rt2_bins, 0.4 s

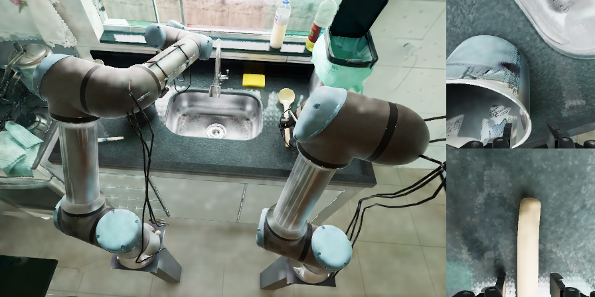R 538 -251 19, 26 17 -95, 0 99 17, 50. L 557 358 138, -48 42 -77, -62 -79 -4, 40. Camera -167 6 968, 52 2 -85, 7 -100 2

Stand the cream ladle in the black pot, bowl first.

0 128 128 128 128 128 128 120 127 129 128 127 127 127 138
